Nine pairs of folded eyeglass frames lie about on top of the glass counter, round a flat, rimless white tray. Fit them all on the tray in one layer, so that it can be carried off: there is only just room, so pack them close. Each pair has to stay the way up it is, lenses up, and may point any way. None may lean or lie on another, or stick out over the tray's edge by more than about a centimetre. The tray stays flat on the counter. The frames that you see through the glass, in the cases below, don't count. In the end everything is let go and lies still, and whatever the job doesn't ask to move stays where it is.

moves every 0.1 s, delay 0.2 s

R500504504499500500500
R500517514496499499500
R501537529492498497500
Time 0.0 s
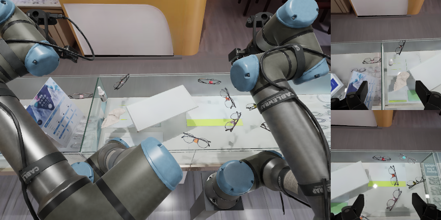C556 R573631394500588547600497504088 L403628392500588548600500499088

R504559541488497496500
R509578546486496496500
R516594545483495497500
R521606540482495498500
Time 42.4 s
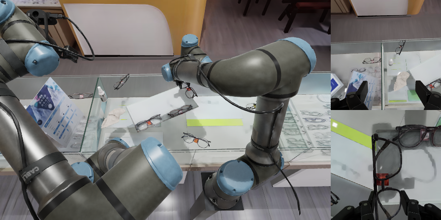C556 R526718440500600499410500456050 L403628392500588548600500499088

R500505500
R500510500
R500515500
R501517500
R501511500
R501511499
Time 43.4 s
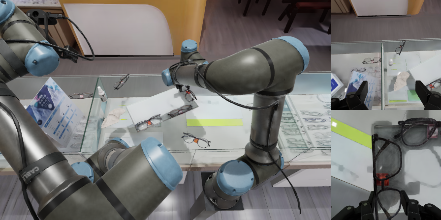C556 R526726440500600500410500456050 L403628392500588548600500499088

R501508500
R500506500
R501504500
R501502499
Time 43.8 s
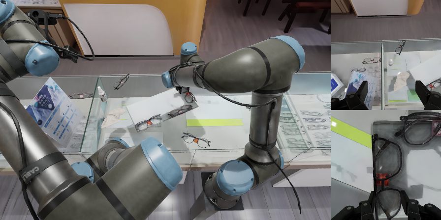C556 R526729440500600500410500456050 L403628392500588548600500499088

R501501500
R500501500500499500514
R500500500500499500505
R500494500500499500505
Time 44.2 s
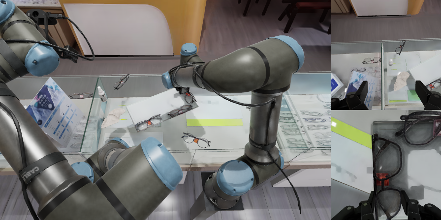C556 R526729440500600499410500456050 L403628392500588548600500499088

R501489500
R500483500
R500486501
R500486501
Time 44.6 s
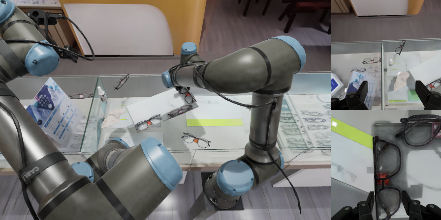C556 R526727440500600499411500455055 L403628392500588548600500499088

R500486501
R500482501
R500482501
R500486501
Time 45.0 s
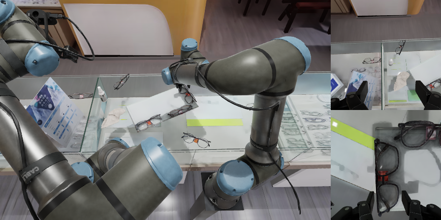C556 R526722440500600499411500455055 L403628392500588548600500499088

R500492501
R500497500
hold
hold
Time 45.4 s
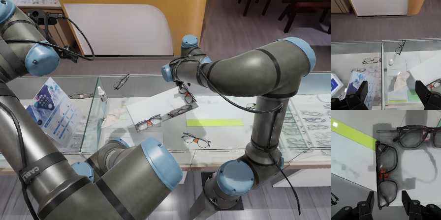C556 R526718440500600499411500455055 L403628392500588548600500499088

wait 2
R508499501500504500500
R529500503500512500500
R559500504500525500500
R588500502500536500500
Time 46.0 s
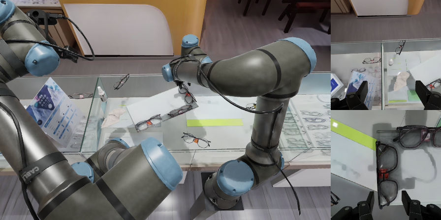C556 R527718440500600499409500458055 L403628392500588548600500499088

R610499496500546500500
R624500486500552500500
R631500474500557500500
R629500463500557500500
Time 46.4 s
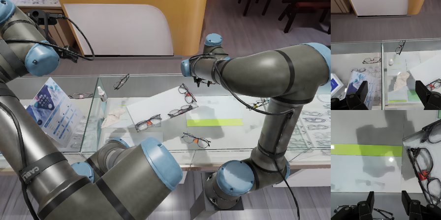C556 R559718441500600499400500503055 L403628392500588548600500499088

R622499454500556500500
R608500449500551500500
R589500450500544500500
R566500458500534500500
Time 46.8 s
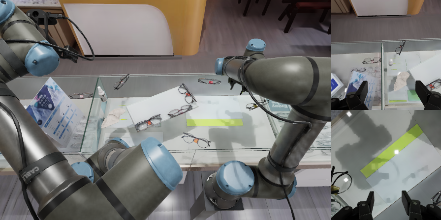C556 R605718429499600499426500567055 L403628392500588548600500499088

R541500472500522499500
R518500487500510499500
R505500497
hold
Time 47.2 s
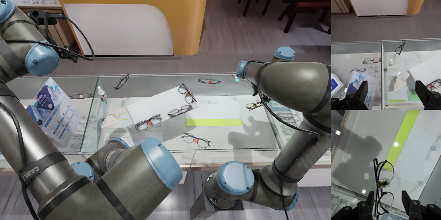C556 R628718416500600500458500591055 L403628392500588548600500499088

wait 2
R500506500500500500509
R499512500500500500509
R499517500500500500509
R499518500
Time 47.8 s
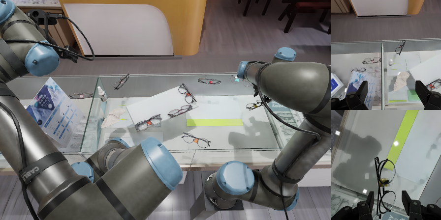C556 R628719416500600500458500591060 L403628392500588548600500499088

R500518500
R500517499
R500515499
R500513499
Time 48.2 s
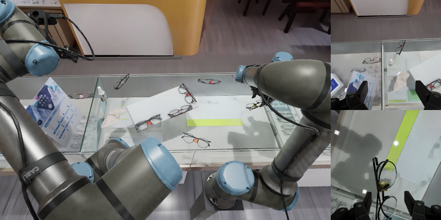C556 R628725416500600500458500591064 L403628392500588548600500499088

R500511499
R500509499
R500507499
R500505499
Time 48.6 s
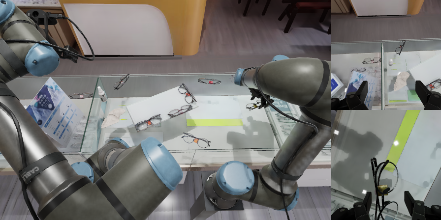C556 R628729416500600500458500591064 L403628392500588548600500499088

R500503499500500501460
R500502499500500501460
R499501500500500500460
R499501500500500500460
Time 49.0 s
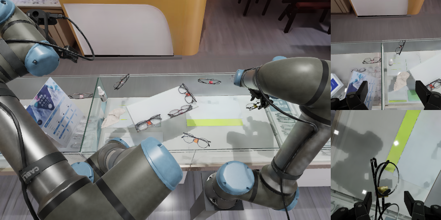C556 R628730416500600500458500591055 L403628392500588548600500499088

R500501500499500500460
R500501499499500500460
R500501500499500500460
hold
